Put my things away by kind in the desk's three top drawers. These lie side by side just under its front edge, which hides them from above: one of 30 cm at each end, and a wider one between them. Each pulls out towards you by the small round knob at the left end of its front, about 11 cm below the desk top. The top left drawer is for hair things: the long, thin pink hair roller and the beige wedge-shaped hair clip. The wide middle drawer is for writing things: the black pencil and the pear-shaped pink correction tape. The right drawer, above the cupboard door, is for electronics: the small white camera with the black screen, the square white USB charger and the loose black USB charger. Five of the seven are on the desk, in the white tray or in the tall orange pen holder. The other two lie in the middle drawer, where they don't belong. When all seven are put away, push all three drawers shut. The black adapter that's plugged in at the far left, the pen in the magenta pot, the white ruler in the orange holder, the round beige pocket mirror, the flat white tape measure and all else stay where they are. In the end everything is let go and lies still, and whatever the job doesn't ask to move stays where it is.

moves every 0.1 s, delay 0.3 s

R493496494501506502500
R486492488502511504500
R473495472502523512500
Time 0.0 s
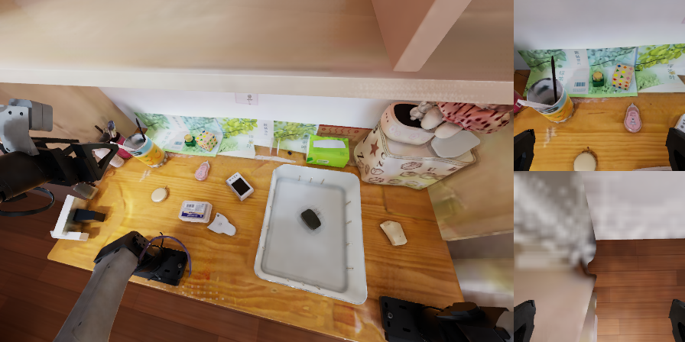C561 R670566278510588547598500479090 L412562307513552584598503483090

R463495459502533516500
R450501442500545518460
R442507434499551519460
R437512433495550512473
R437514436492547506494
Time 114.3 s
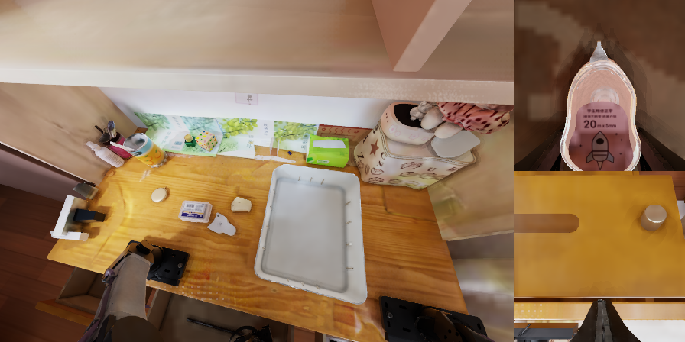C561 R540647167513570571402499519000 L490677198505599485405500468047

L500502499
L501502499
hold
L499489502502499501500
L497477503503500502500
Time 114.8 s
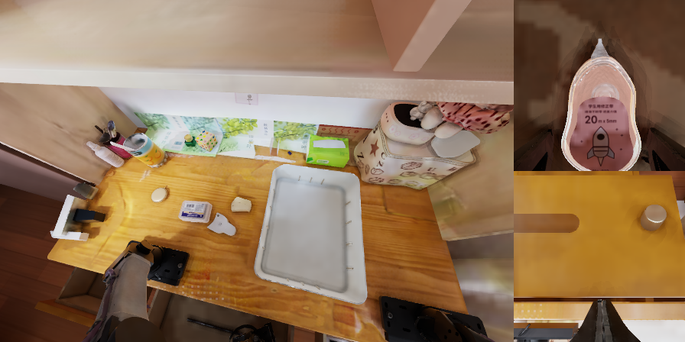C561 R540647167513570571402499519000 L489678198504599486405499467063

L494461507505506502500
L494446508506512500500
L494428516507527497500
L488419525510541496500
L483417538509541497500
L480420547506537499500
L480426557503526500514
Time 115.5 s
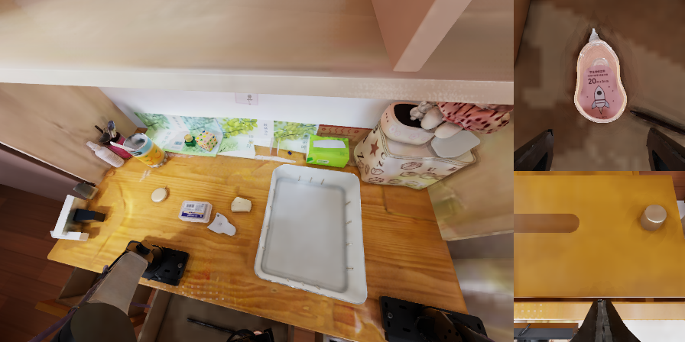C561 R540647167513570571402499519000 L489662200504599490402501480063

L480432563501518500514
L478437565499509498508
L477441564497502498500
L476449567496489498500
L477455569494477499500
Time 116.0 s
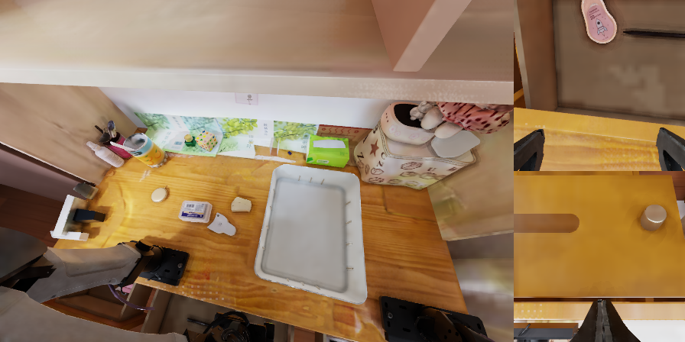C561 R540647167513570571402499519000 L487630217510599490401511511077

L478467571493463502500
L480476571491453503500
L484486567489448504500
L489490563489445503500
L494494561488445501500
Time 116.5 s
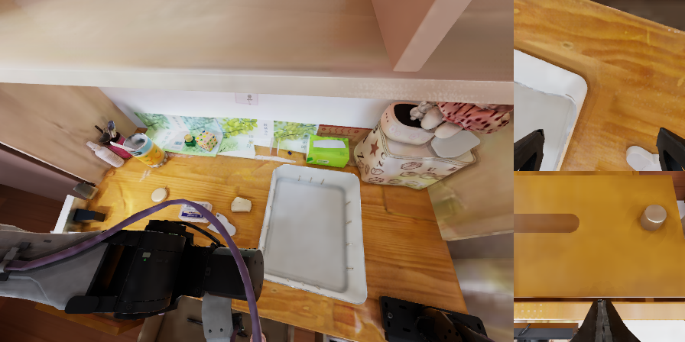C561 R540647167513570571402499519000 L484610249521597490404519480077

L499497561488445498500
L500507560488448497500
L500512558489451495500
L501518548491460494500
L500524538493468495500
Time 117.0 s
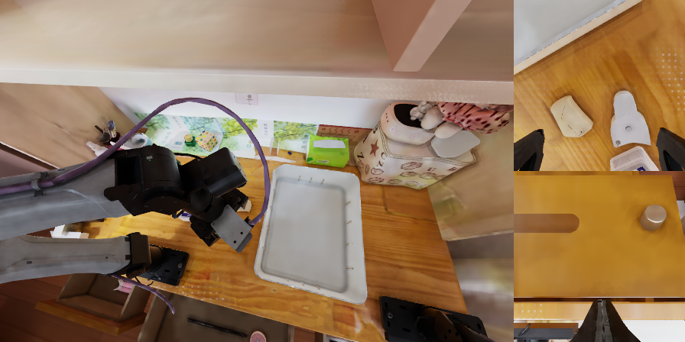C561 R540647167513570571402499519000 L478610279522597495443509419077

L499524520494480497500
L497521507494488499500
L500510501496494499500
L502503500498497498500
L502501499498498498500
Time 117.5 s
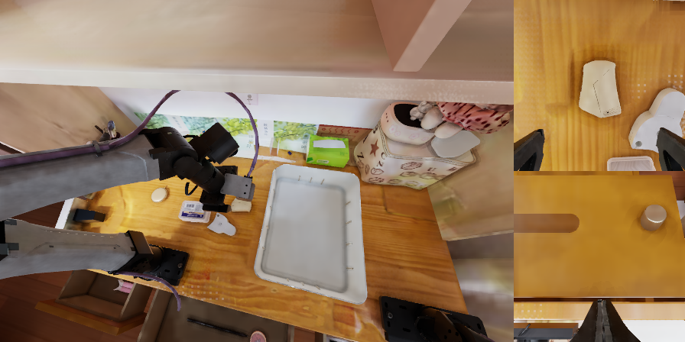C561 R540647167513570571402499519000 L475619296524597497485501401077

L502500498
L501501498
L501501498
L500501498
L500501498
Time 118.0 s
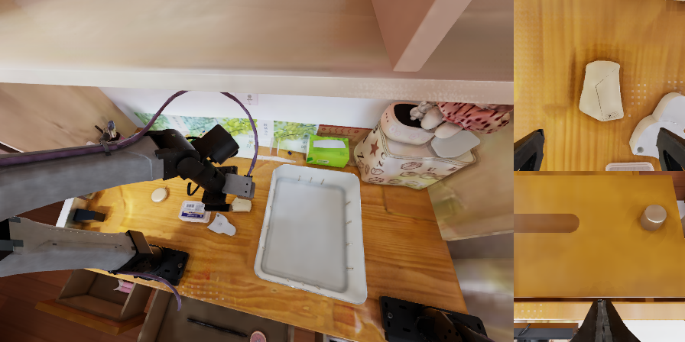C561 R540647167513570571402499519000 L475621297525597497488500401077

L500501498
L500501498
L500501498
L500501498
L500501498
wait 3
L506506503502502498500
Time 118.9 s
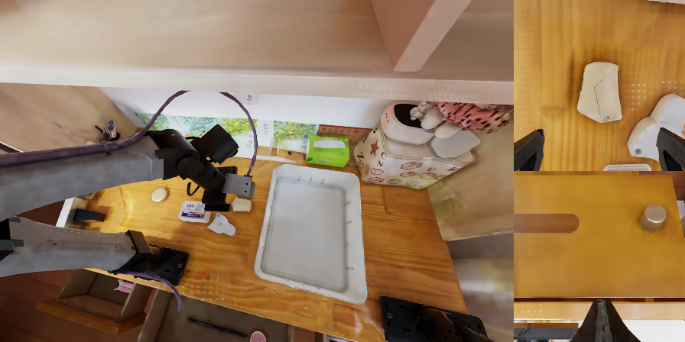C561 R540647167513570571402499519000 L475621296526597496489499401077

L512513506504505496500
L515524506503506497500
L516531505503507497500
L513531503502505498500
L509528501502504498500
L508519500502504498500
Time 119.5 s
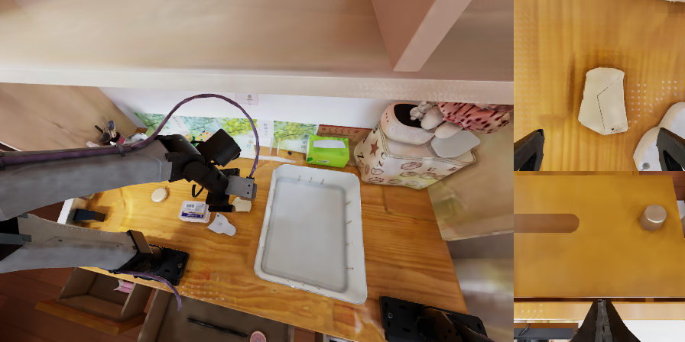C561 R540647167513570571402499519000 L476626297526596496488499401077

L507514499502503499500
L506509498502503499500
L504508497501503500500
L502505497
L502503498
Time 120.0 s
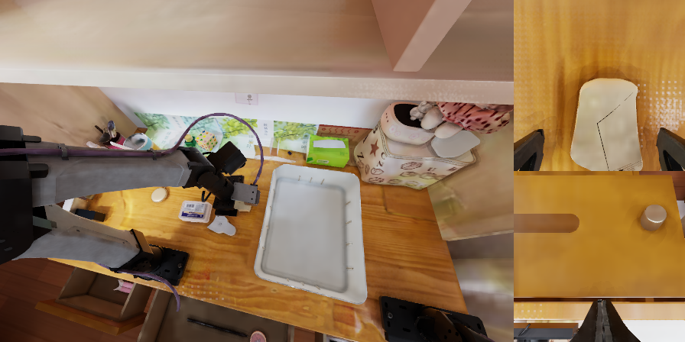C561 R540647167513570571402499519000 L477637297526597495487498401077

L502501499501503500460
L502500499501502500460
L502500499501502500460
L502500499501502500460
L502500499501502500460
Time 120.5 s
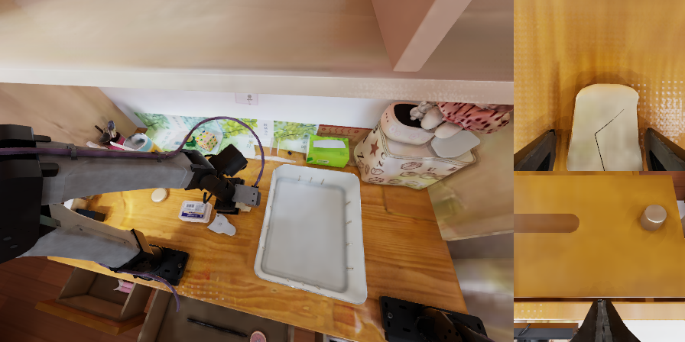C561 R540647167513570571402499519000 L478638297526596495486498401053

L502500499501503500460
L502500499
L502500499
hold
hold
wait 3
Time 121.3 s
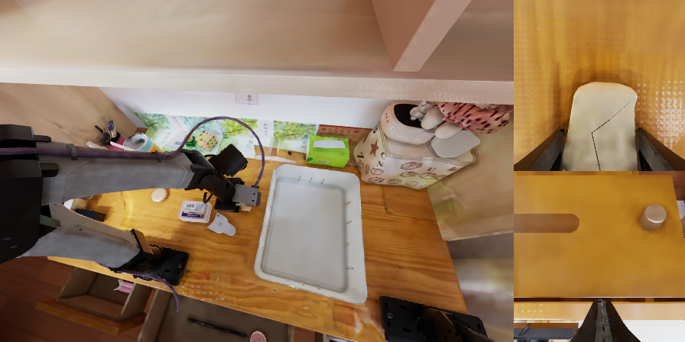C561 R540647167513570571402499519000 L478638296526596495485498401047

hold
hold
L496489498499500502490
L493479496498500503490
L487465492495499503490
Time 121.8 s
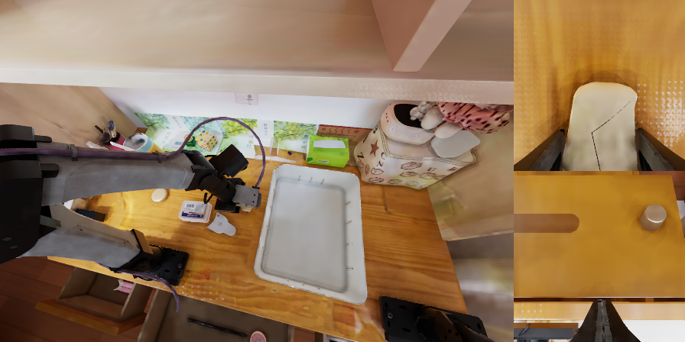C561 R540647167513570571402499519000 L478638296526596495484499401047

L483454489494498503490
L462450487487489503490
L441452484479479504490
L418469483474466507490
L409482478471460509490
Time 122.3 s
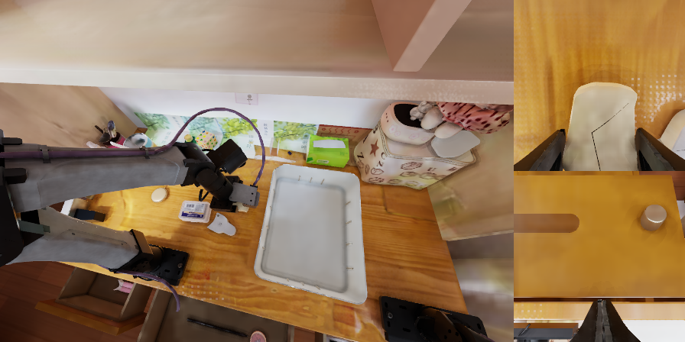C561 R540647167513570571402499519000 L476630294523597491484494401047

L410492474474456511490
L413496472476455512490
L420496474482455512490
L422496477486455513490
L425498475488455515490
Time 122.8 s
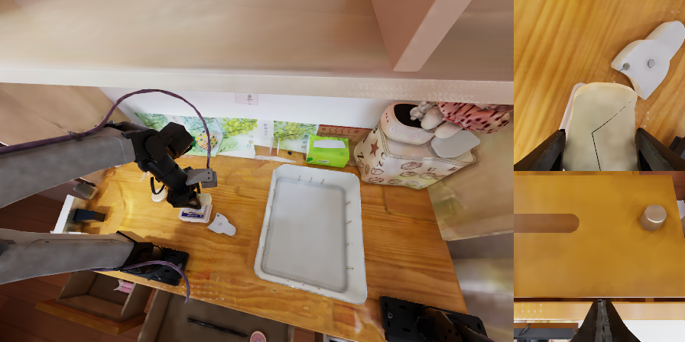C561 R540647167513570571402499519000 L444622294523594477534470411047

L428498473489455516490
L431499467490455516490
L433499464490454516490
L434500460491452517490
L435501458492451517490
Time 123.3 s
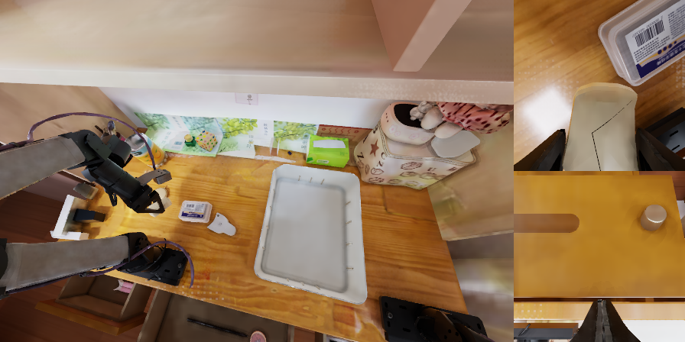C561 R540647167513570571402499519000 L412623289525595480584469455047

L434502455493450518490
L432502452494450519490
L429502448497449521490
L425501446500448523490
L421500443505449528490
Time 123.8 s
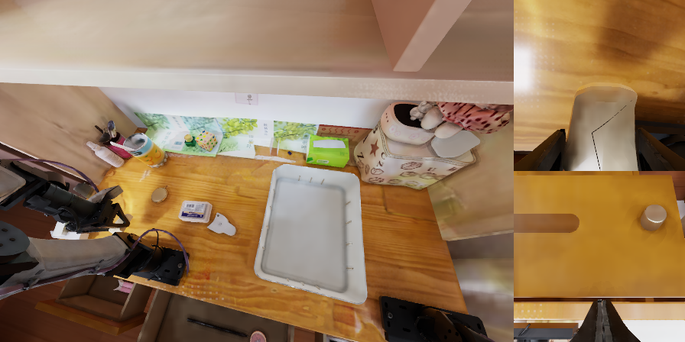C561 R540647167513570571402499519000 L385624274518597487596485522047

L417499441508450531490
L415499438513454534490
L412498438516457537490
L425507446516466535490
L438514454514473531490
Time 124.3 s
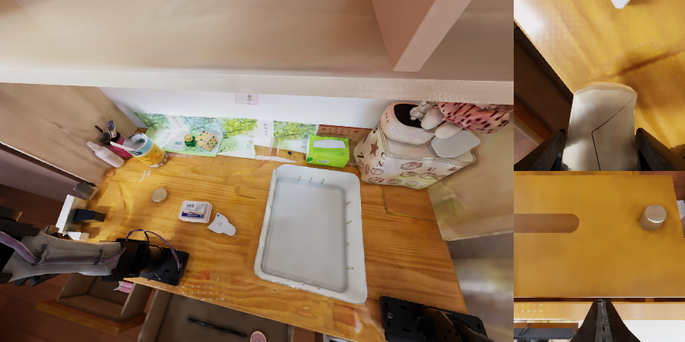C561 R540647167513570571402499519000 L358626250497600497560504580047

L459523471510483522490
L476531484506489514490
L487532496503494509490
L491531499501495507490
L491527501500496506490
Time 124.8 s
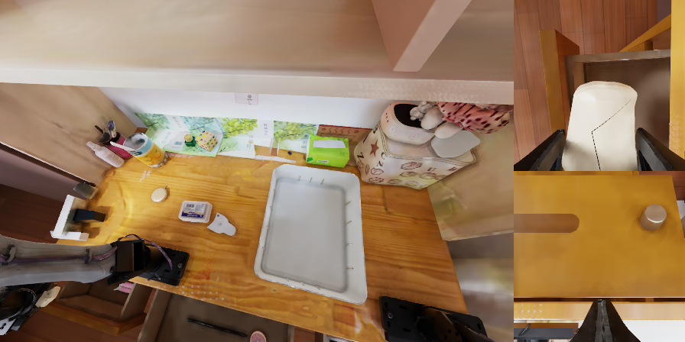C561 R540647167513570571402499519000 L340635230469595505522502597047

L491524501500497506490
L490522502499497506490
L491522502499497506490
L492522503499497506490
L492522502499497506490
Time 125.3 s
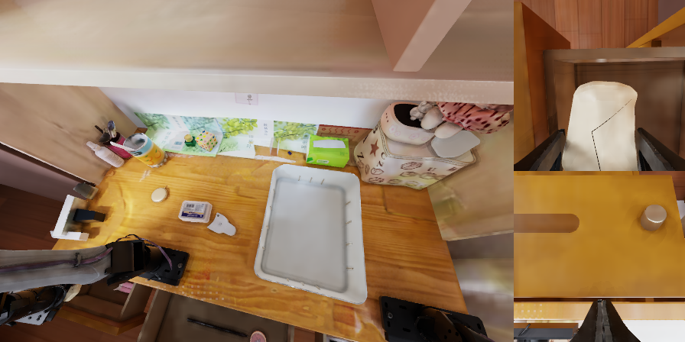C561 R540647167513570571402499519000 L340650232468594507520500598047

L492522501499497505490
L492522501499497505490
L493523501499497505490
L495524502499497504490
L495522501499497504490
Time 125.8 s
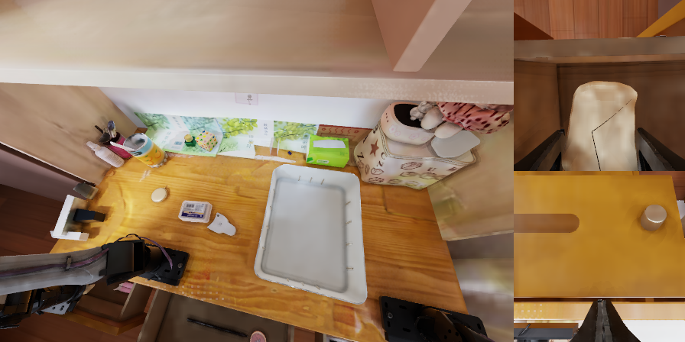C561 R540647167513570571402499519000 L340661235467594507520499598047

L495519499499498503490
L494514498499498503490
L493512496
L494509496
L494508495500499501490
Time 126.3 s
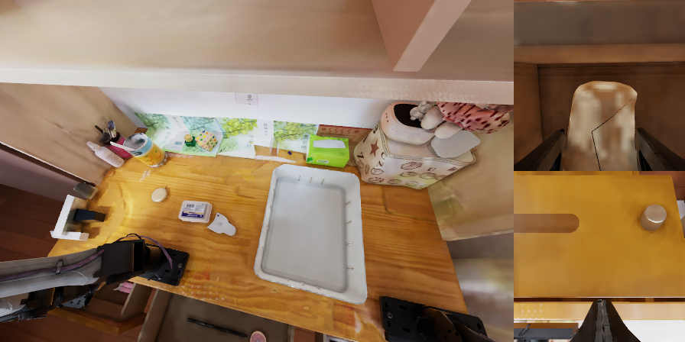C561 R540647167513570571402499519000 L341671236466594507519500598047

L493503495
L492500495
L500500498
L507501500500499500490
L507501500
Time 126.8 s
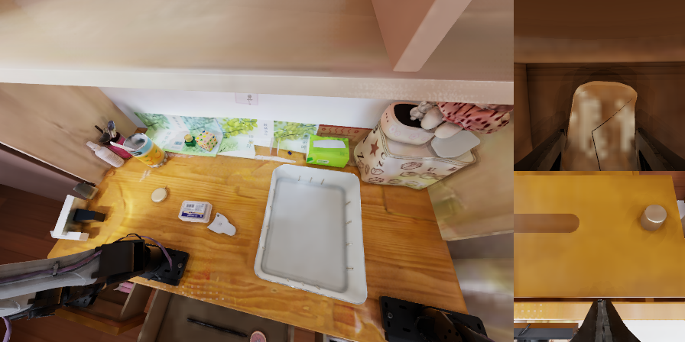C561 R540647167513570571402499519000 L340676235467594507519499598047

L505501499
L504500499
L504500499
L504500499
L504500498
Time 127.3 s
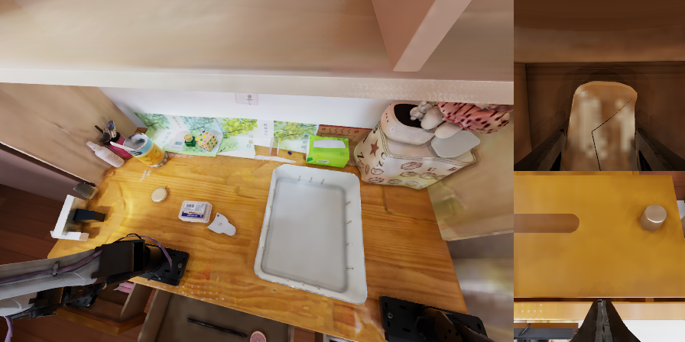C561 R540647167513570571402499519000 L340676236466594507519499598047

L504500498
L503500499
L503500499
L503500499
L503500499
L503500499
L503500499
R498510498498500501500 L503500499500499499514
R497519497496500502500 L503500499500499499509
R497537500496499502500 L505494498501500498508
R498552504497499502500 L506487497501500497500
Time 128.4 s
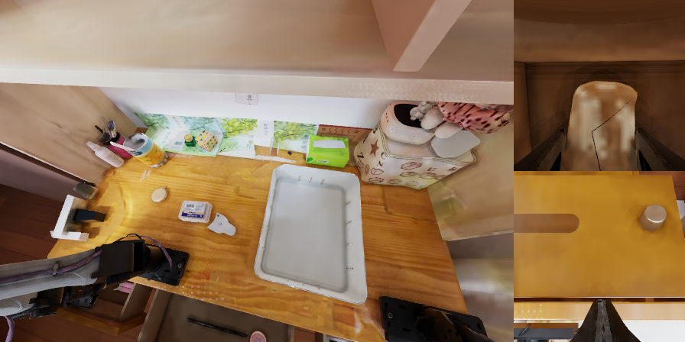C561 R540647167513570571402499519000 L341676236466594507519499598047

R498545510497499502500 L508479497502500496500
R496530514495499503500 L507473496502499496500
R495513520496499504500 L506465495502499497500
R493504522496499504500 L504456499503499498500
R493498530499498505500 L501450498502500499500
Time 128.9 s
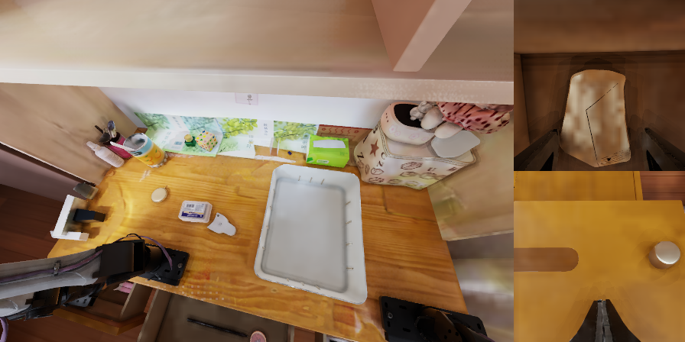C561 R542659170512570570402499519000 L343674236470595508519498598056

R496496544504497503500 L501447497
R499496558510497502500 L502446497
R500496567513496501500 L504446498
R501496567514496500500 L508448500503497497500
R501495563513496500500 L511449501504496496500
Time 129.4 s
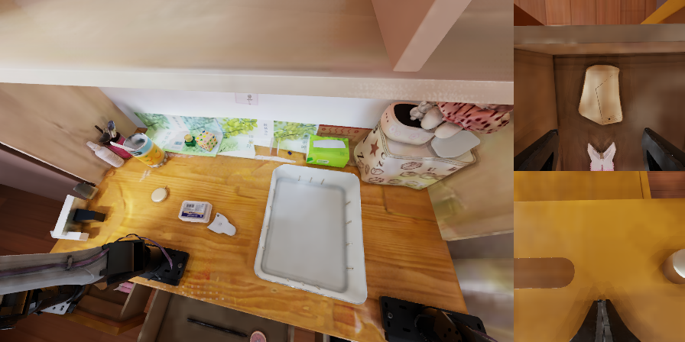C561 R544662182513570570402498520000 L342657234471595508519498598056

R499494551510496501500 L517458498509487489500
R498494541507496501500 L522467494513479482500
R497493531504496501500 L525476486519467474500
R496493525502496501500 L529482481523458468500
R494493522501496502500 L530491478525453464460
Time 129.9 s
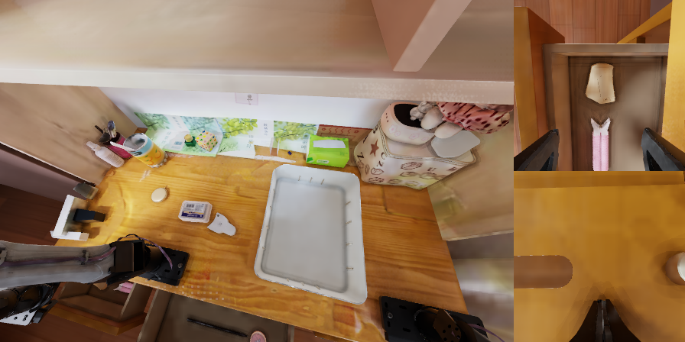C561 R549662207516558580402498521000 L342639233473596509515494599056

R496493522501496502500 L531494479525451462460
R498491522502497501500 L529498481525450462463
R500490522503497500500 L528499481525450462483
R502489522505498498500 L527504481525450461495
R503489521507497497500 L526507482525451460500
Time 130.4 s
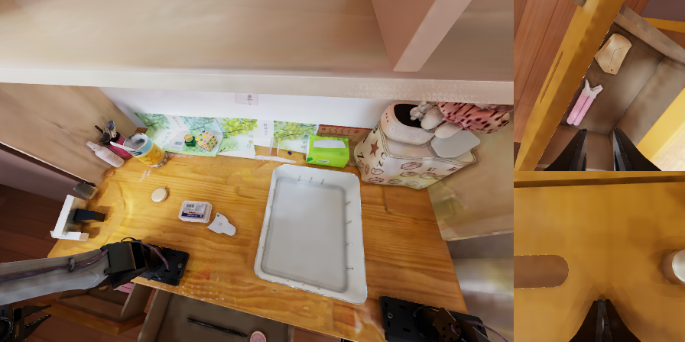C561 R549662214515558580402497521000 L347636220498597525461476589011

R506489516510498494500 L524519482524453462500
R508488512511498492500 L522528482523456464500
R506490507511498492500 L517543487517466473500
R504491504510497494500 L510553492511476482500
R504491505508497495500 L507534509506486491500
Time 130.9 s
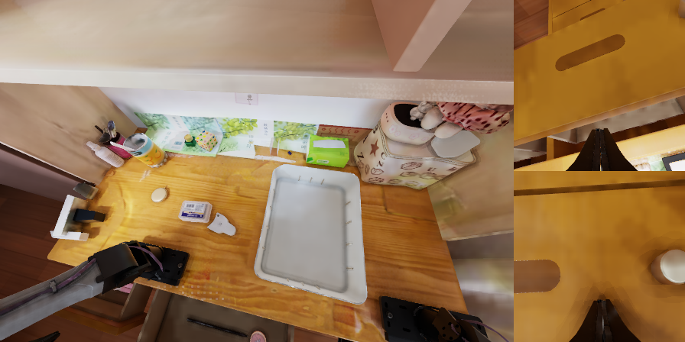C561 R548663215514561578402495521000 L354645207512584554411485543000

R505491506507497496500 L502514519501492498500
R506493508505498497500 L502496531502495500500
R507495509505499497500 L500488537503496500500
R507495509505499497500 L498485545506496501500
R506496508504499498500 L501485558512496500500
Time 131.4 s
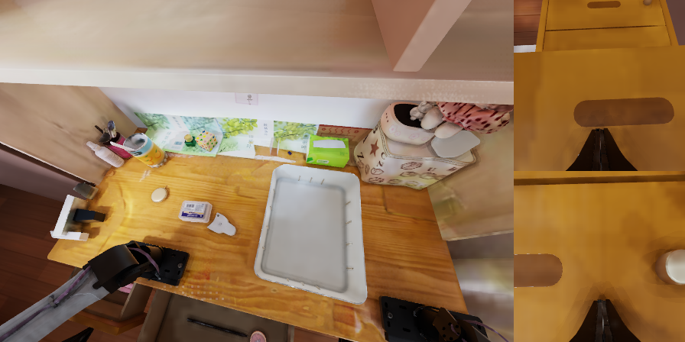C561 R548662215515556581402498520000 L360664209512574566402498520000

R505496508504499498500 L506485572518495497500
R505496507504499498500 L509485579520495495500
R505496507504499498500 L509484571518496495500
R505496507504499498500 L507484559515496495500
R505496507504499498500 L505483543510496496500
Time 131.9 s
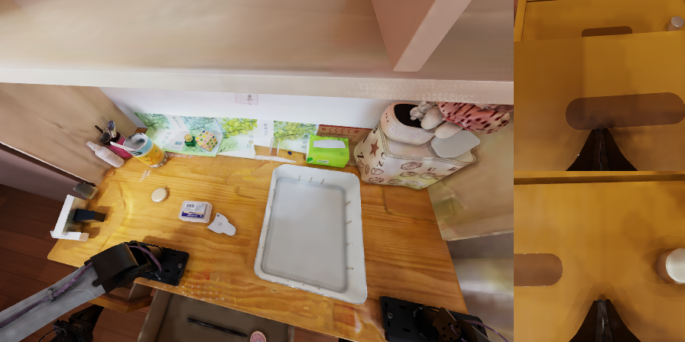C561 R548662215515556581402498520000 L363665227512569571402496521000

R505496507504499498500 L503483532507495496500
R505496507504499498500 L503482528505495496500
R505496507504499498500 L503481527504495495500
R505496507503499497500 L505480526505496495500
R505496506503500497500 L507479525506497494500
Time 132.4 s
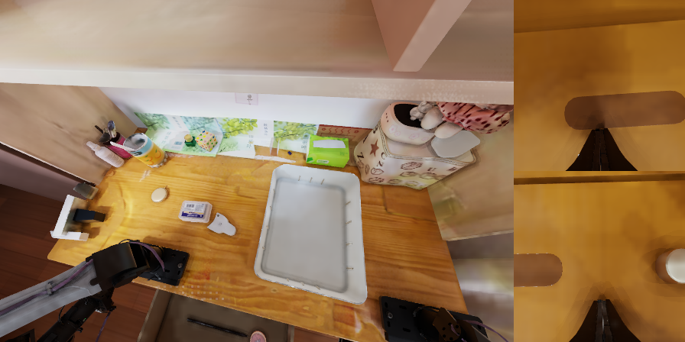C561 R548662215515556582402497520000 L366665247514560579402495521000

R505496506502500497500 L506480521507497493500
R505496506502500497500 L507480520508496492500
R505496506502500497500 L509481515510497490500
R505496506503500497500 L512482511511498487500
R505496506502500497500 L510483507511497488500
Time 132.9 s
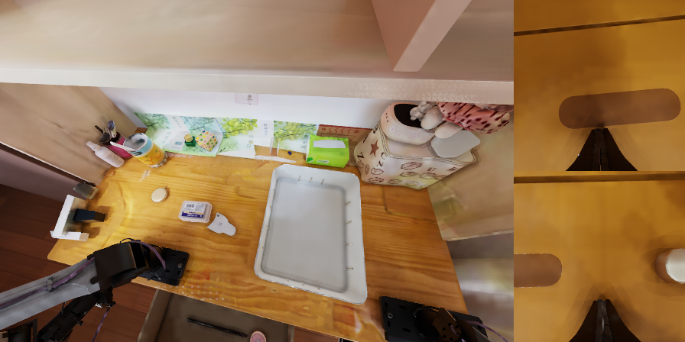C561 R548662215513555582402497518000 L366664249513563576403493522000

R505496506502500497500 L509485504511497488500
R505496506502500497500 L509485504509497490500
R505496506503500497500 L509485505508497491500
R505496506503500497500 L511487507507497492500
R505496506502500498500 L512489508506497493500
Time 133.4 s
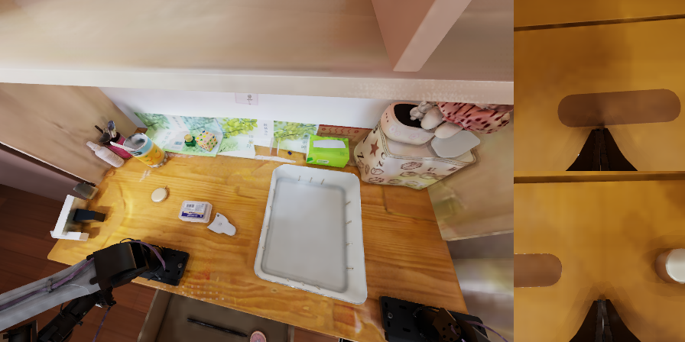C561 R548662215513555582402497518000 L366664249515560578402496522000

R505496506502500498500 L512490508506498493500
R505496506502500497500 L512489508506498493500
R505496506502501497500 L511489508506498493500
R505496506502501497500 L511489508506498493500
R505496506502501497500 L511489508506498493500
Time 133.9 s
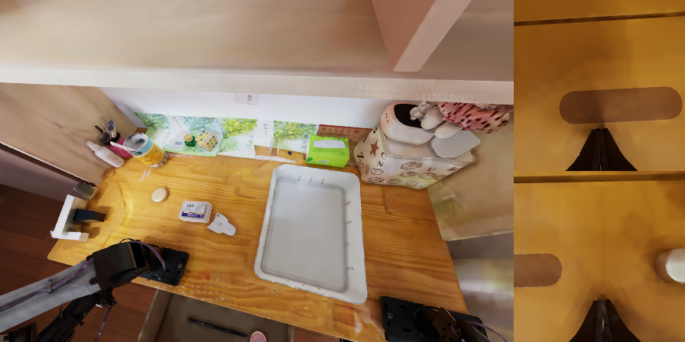C561 R548662215513555582402497518000 L366664249515559579402497521000

R505496506502501497500 L511489508506498493500
R505496506502501497500 L511489508505498493500
R505496506502501497500 L511489508505498493500
R505496506502501497500 L510490507505498493500
R505496506502501497500 L509490506505498494500
R505496506502501497500 L509490507505499494500
R505496506502501497500 L509490507505499493500
R505496506502501497500 L509490507505499493500
R505496506502501497500 L510490508505499493500
R505491500504502496500 L512484500506501491500
R506486494505503495500 L513478493507502489500
R504482479506503494500 L514474475507504487500
R502480466506503494500 L515474458505506487500
R496482457502502497540 L523468437496509487500
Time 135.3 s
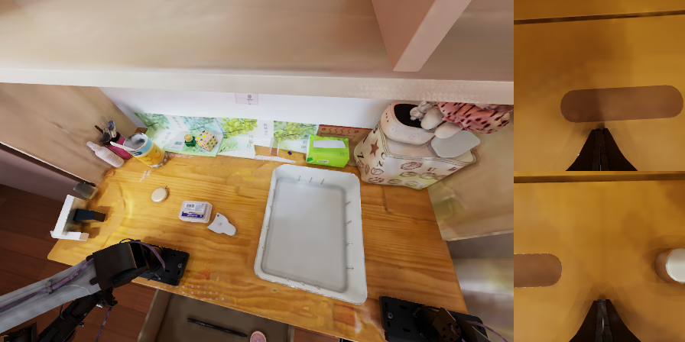C561 R548662215514555583402497518000 L366663249515558580402497520000

R493485455499502500540 L533460425489512485500
R494490465497503501540 L546454420483514482500
R494496473496502502540 L552450416478515481500
R498500483497502502540 L557448416474515480500
R499501488497502501525 L561449416471514479500
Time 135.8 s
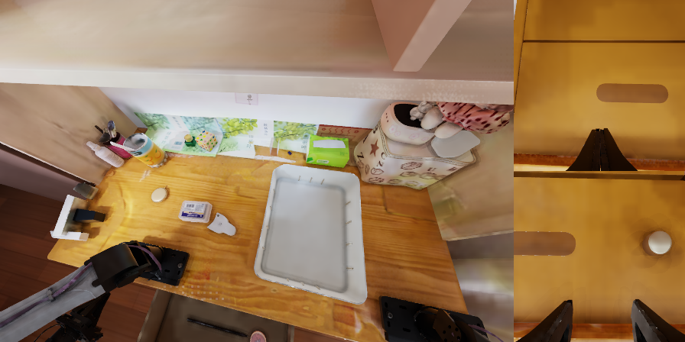C561 R547656203515549586401500517042 L369658227522562576403506523000

R501504491497502501508 L564453417468511477500
R501506492496502502500 L566456415465509476500
R500507492496502502500 L567473416465506474500
R500507492496502502500 L568489416465504473500
R499507490495502502500 L561517431472501476500
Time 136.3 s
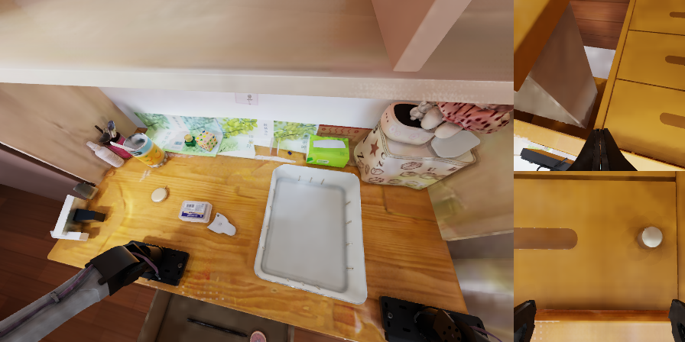C561 R546654201515549586401500517089 L386646194541578548409531528000

R499507490495502502500 L556541447478498479500
R499507490495502503500 L539555479489498485500
R498507490495502503500 L525556501495498491500
R498507489495502503500 L513528512495499495500
R498507489495502503500 L507504513493499497500
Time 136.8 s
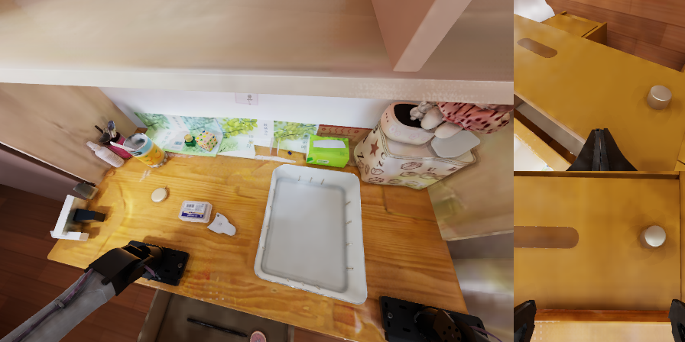C561 R547654201515548586401501517089 L408651171560576524420558515000

R498507489494502503500 L507492523495496497500
R498507489494502503500 L506486529497494497500
R498507489495502502500 L509485549505490497500
R497507488494502503500 L512487567512488496500
R497507488494502503500 L514488578516486496500
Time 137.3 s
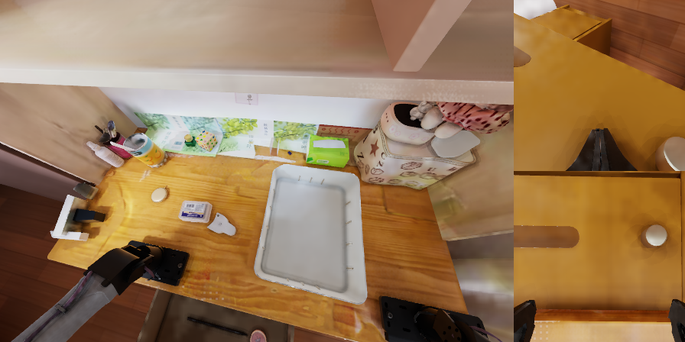C561 R547654202515548587401501517089 L414663178563574525422562512000

R497507488494502503500 L514488582518485496500
R497507488494502503500 L514489583519485496500
R497507488494502503500 L513490582519485496500
R496507488494502503500 L514491582519485496500
R496506490495501503500 L514492582519485495500
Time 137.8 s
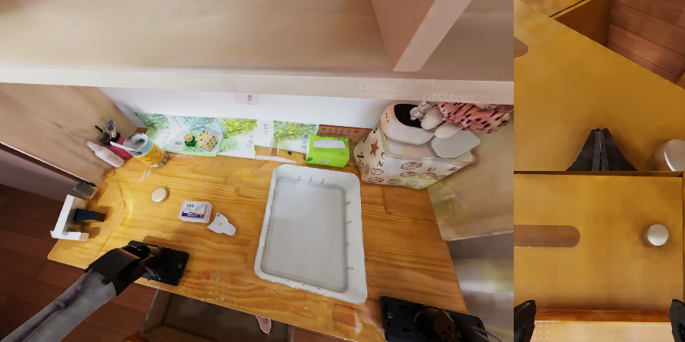C561 R547654202516548587402501517089 L418663198561570537422562509000

R497504494497500502500 L512491573518487495500
R498502496 L511490565517488495500
R499501497 L509489551512491496500
R498501497 L506488540507493497500
R498501497 L505487533505494497500
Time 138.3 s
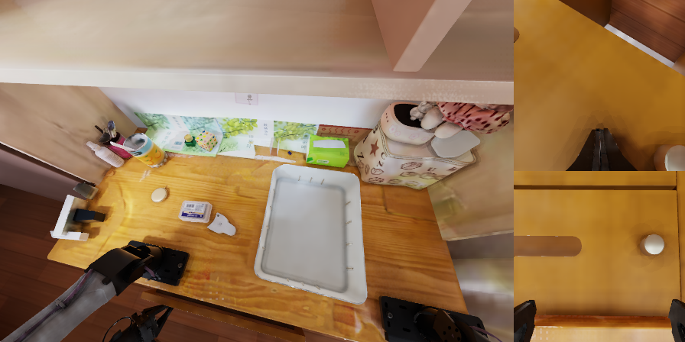C561 R547656200516551584402500519089 L423663225558560555423563512000

R498501497 L504486529503495497500
R498501497 L504484527504496497500
R498501497 L505481526505497496500
R498501497 L504481521506497496500
R499501498 L504481521507497496500
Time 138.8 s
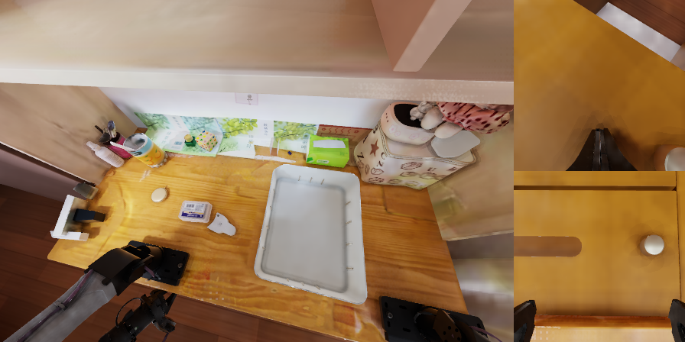C561 R547656199516551584402500519089 L425664237555557561423562511000

L503480515509497495500
L502479509511497494500
L501481505511497494500
L501485502510497495500
L503487503507498495500
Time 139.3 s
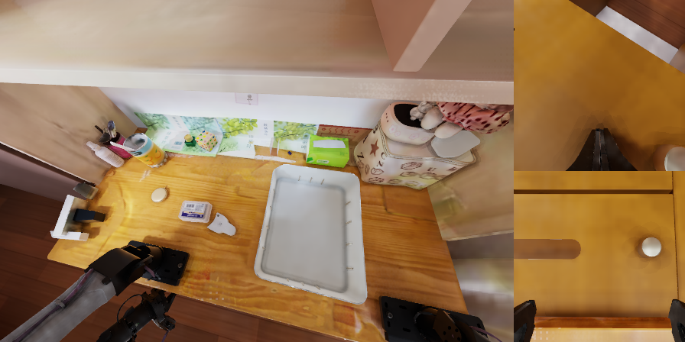C561 R546656199516552584402499519089 L425663238555559560422562510000

L504486505506499495500
L506486509506499495500
L507488511505499495500
L507488511505499495500
L507488510505499495500
